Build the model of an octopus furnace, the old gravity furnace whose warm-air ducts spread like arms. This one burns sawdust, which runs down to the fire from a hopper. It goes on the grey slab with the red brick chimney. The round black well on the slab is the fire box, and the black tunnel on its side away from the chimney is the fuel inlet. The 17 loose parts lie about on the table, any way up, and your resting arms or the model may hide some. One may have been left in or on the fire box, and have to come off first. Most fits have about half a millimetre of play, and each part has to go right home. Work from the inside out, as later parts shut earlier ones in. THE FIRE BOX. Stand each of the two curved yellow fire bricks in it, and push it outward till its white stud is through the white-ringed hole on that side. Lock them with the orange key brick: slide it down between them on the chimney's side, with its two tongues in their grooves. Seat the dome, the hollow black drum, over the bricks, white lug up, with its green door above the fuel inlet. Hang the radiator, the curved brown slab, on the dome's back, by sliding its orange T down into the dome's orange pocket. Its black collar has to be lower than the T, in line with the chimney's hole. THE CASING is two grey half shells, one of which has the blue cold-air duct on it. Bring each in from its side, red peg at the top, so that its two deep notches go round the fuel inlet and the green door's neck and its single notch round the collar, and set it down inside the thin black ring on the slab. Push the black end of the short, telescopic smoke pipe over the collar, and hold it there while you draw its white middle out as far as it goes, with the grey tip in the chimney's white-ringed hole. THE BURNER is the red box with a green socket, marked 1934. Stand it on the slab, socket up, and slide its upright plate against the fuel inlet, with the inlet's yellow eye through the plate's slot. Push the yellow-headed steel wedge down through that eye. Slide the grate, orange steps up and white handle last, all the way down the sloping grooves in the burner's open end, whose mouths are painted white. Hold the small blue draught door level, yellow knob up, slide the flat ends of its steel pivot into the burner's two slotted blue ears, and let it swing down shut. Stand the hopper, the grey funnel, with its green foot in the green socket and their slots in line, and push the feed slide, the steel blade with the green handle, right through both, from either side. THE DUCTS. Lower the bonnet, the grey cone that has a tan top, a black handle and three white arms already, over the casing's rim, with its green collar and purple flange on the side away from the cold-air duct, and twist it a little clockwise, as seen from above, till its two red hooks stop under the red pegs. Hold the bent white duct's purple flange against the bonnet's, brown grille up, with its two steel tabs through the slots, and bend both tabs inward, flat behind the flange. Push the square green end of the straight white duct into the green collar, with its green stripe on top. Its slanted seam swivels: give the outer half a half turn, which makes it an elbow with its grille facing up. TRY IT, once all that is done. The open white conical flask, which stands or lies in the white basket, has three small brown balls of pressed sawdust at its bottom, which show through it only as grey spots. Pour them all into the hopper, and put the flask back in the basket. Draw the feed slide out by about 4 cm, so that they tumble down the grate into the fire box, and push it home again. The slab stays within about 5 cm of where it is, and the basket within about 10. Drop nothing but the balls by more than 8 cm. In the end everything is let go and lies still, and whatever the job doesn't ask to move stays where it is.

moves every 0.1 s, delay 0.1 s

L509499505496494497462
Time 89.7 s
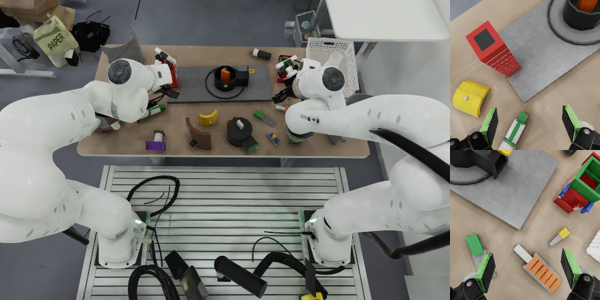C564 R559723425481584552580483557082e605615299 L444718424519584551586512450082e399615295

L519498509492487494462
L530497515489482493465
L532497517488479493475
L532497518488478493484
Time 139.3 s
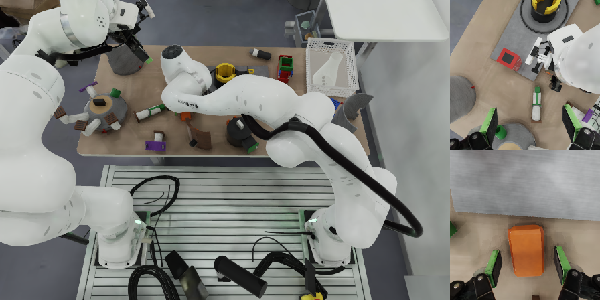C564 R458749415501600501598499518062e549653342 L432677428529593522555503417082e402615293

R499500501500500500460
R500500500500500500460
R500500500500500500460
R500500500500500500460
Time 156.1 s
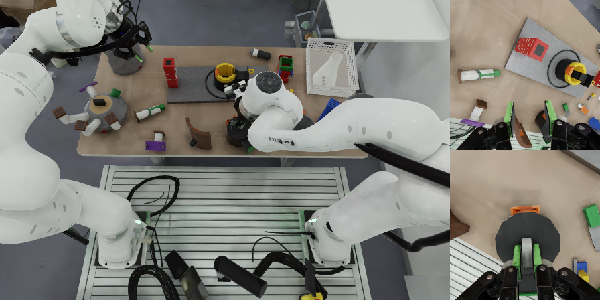C564 R515727388485597521582500558013e603615301 L432678428529593522578463551040e395615295

R498473512500494499490
R496472524499490500490
R494475532498486500490
R491474542498482499490
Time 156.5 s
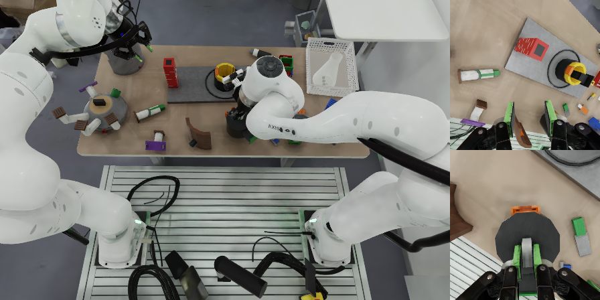C564 R514718395484597519574499567013e603615303 L432678428529593522578463551040e395615295

R490471546498480499490
R489469549498479500490
R489469550498478500490
R489471549498478500490
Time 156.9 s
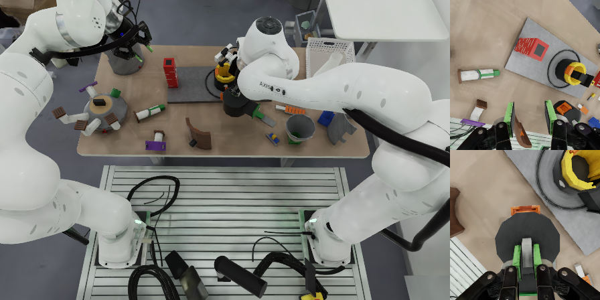C564 R510707415481597513551499586013e595617315 L432678428529593522578463551040e395615295

R489472547498479501490
R490475547499480501490
R490477547500480501490
R489484547500481502490
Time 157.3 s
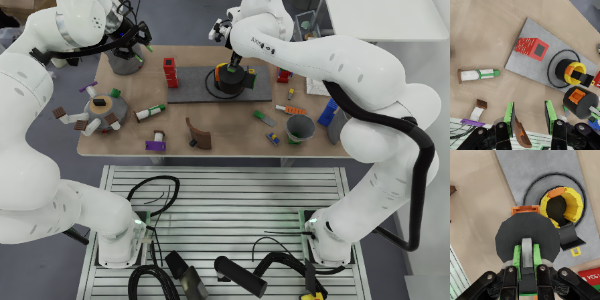C564 R506698435478597506523500597013e586623331 L432678428529593522578463551040e395615295

R490488547499481502490
R492501538499485502490
R492511529499488501490
R494514512500494501490
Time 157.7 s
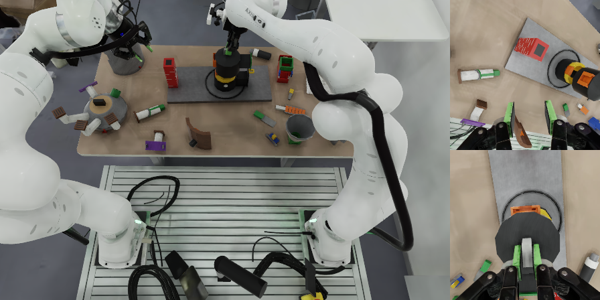C564 R503698453475597499499500600013e578635348 L432678428529593522578463551040e395615295

R497510503
R499500497
R499496497
R499494498
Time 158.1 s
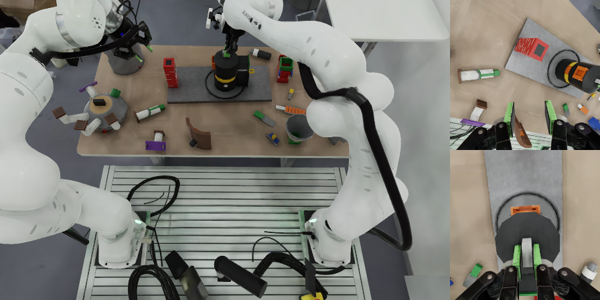C564 R502703455475597498496501600013e577638351 L432678428529593522578463551040e395615295

R499495498
R499495498
R499495498
R500497498
hold
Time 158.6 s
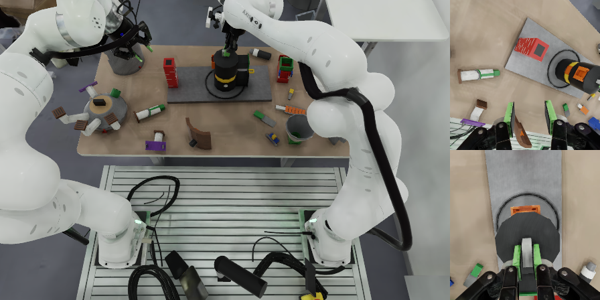C564 R501702455474597498495500600013e577638351 L432678428529593522578463551040e395615295

hold
hold
hold
hold
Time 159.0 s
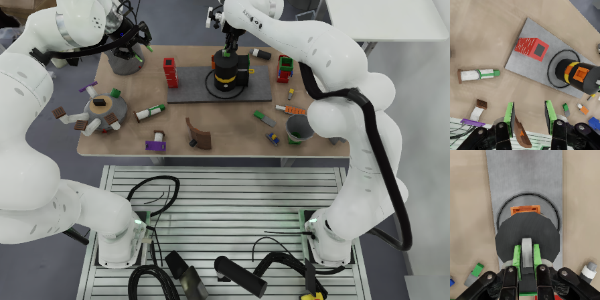C564 R501702454474597498495501600013e577638351 L432678428529593522578463551040e395615295

hold
R500502501
R499504501
R499506501
R499507500
R500508500
R500508500
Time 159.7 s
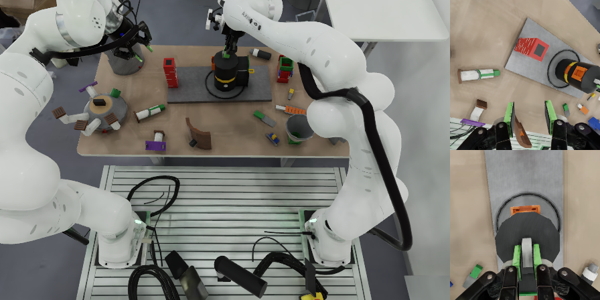C564 R501705455474597498495501600013e577638351 L432678428529593522578463551040e395615295

R500507500
R500506500
R500507500
R500508500
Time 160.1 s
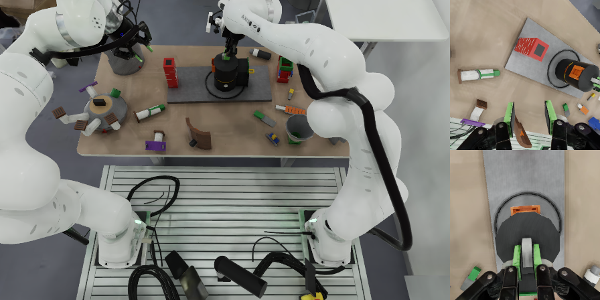C564 R501708455474597498495501600013e577638351 L432678428529593522578463551040e395615295

R499508500
R499507500
R499506500
R499506500
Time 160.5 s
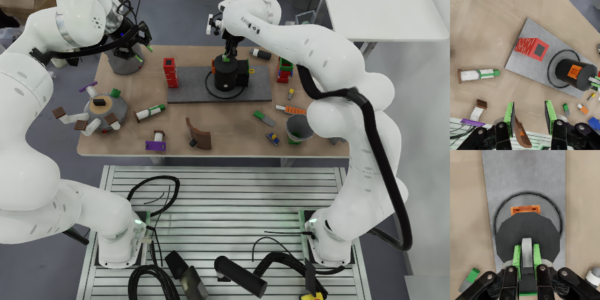C564 R501709455474597498495500600013e577638351 L432678428529593522578463551040e395615295

R500500500
hold
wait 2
R500500500500500500524
R500501500500500500524
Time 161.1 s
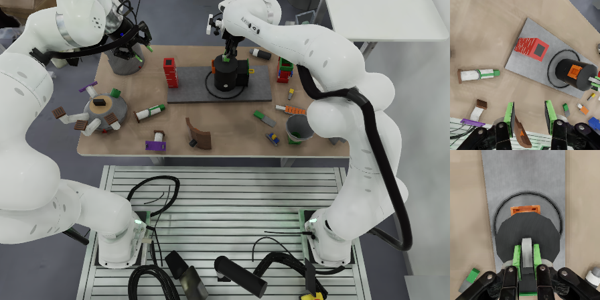C564 R501709455474597499495500600013e577638351 L432678428529593522578463551040e395615295

R500500500500500500523
R501500500500500500513
R503492500
R505483500
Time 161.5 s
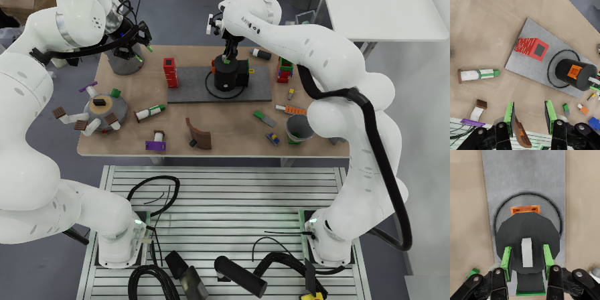C564 R502709455474597499495500600037e577637350 L432678428529593522578463551040e395615295

R505473490500501500500
R503470481500502499500
R494483460500504499505
R487497447500506499505
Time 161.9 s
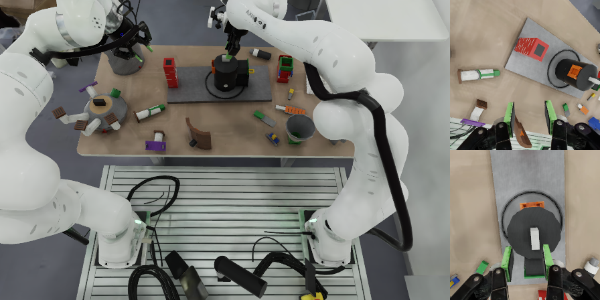C564 R503698449474597499498500600037e580633345 L432678428529593522578463551040e395615295

R483509439500507500500
R484508440501508500500
R485506441501508500500
R484507440501507500500
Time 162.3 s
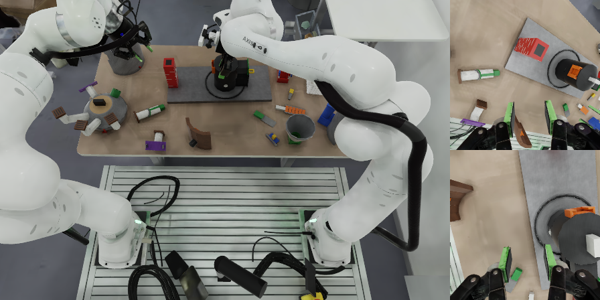C564 R496700425475597501507501600042e585623329 L432678428529593522578463551040e395615295

R483507440500507500500
R484507442500508500500
R484506442501508500500
R484506441501507500500
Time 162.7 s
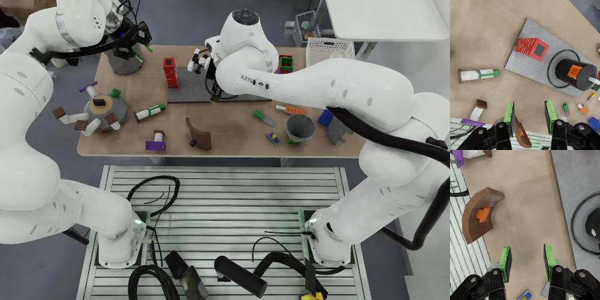C564 R489702399475597503518501598042e591618316 L432678428529593522578463551040e395615295

R484509442501507500500
R482510443501508500500
R486518464501505500500
R490523484500503500500
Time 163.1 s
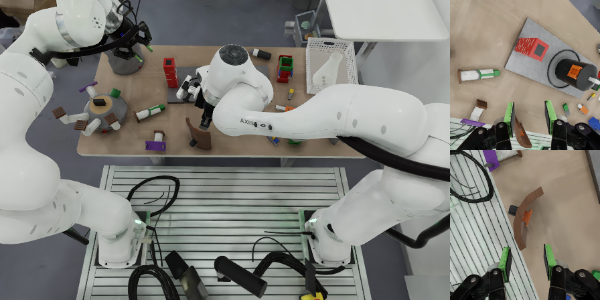C564 R482706375476597507527500596042e595616307 L432678428529593522578463551040e395615295

R497517502
R498506502
R500496500
hold
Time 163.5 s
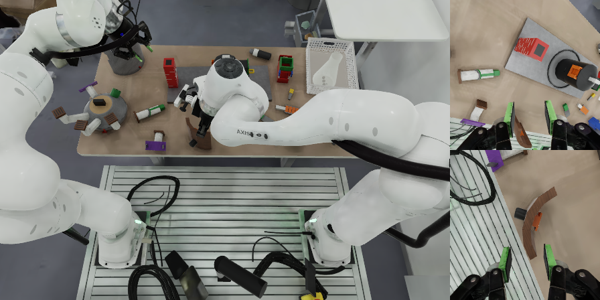C564 R480711374476597507529500596042e593616308 L432678428529593522578463551040e395615295

hold
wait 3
R498508501
R496517501501499501500
R494522502
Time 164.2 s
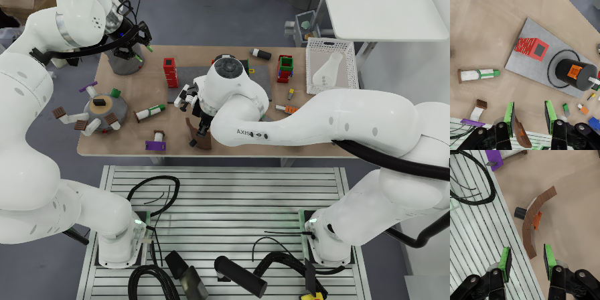C564 R480714374476597507529500596042e592616309 L432678428529593522578463551040e395615295

R494520501
R496514501
R496511501
R498507500
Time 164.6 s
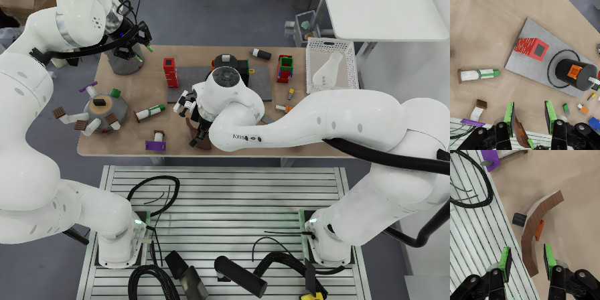C564 R478720374475597507528500596042e590617311 L432678428529593522578463551040e395615295

R498504500
R499501500500500500460
R499501500500500500460
R500500499500500500463
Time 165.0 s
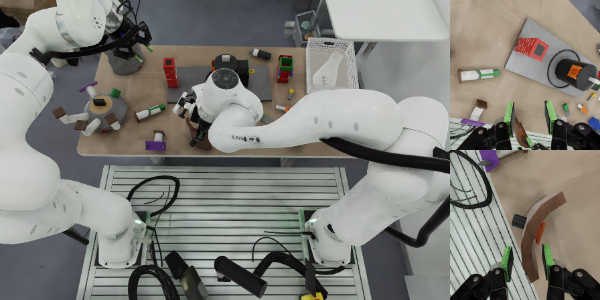C564 R478722375475597507528500596033e589617312 L432678428529593522578463551040e395615295

R500500499500500500472
R500500499500500500482
R500500499500500500486
R500500499500500500486
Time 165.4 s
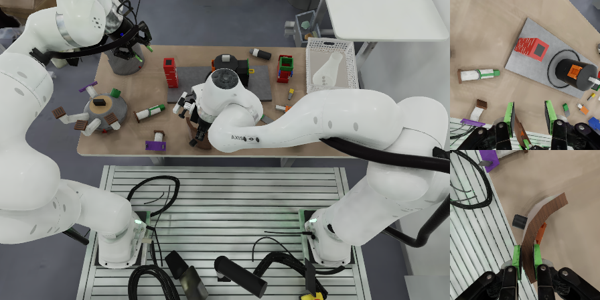C564 R478722374475597507528500596014e589617312 L432678428529593522578463551040e395615295

R500494499500500500486
R500488500
R498478505500502500490
R496474511499504500490
R492471521499506500490
